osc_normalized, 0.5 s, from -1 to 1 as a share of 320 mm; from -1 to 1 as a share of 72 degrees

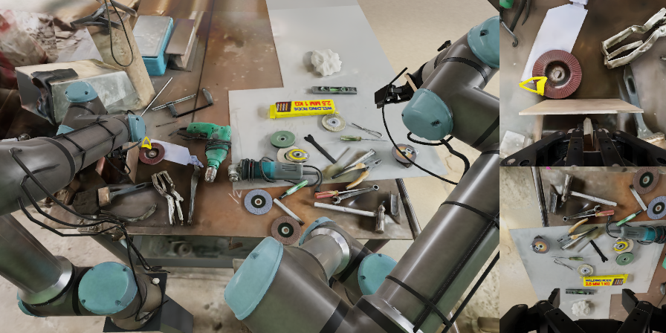R 371 -389 434, 48 0 -88, 1 100 1, 87. L 488 454 87, 0 0 -100, -100 -6 0, 13. Camera -160 -17 969, 55 0 -83, -2 -100 -1

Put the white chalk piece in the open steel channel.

[0.000, 0.000, 0.000, 0.000, 0.000, 0.000, -0.99, 0.000, 0.000, -0.094, 0.000, 0.000, 0.000, 1.00]
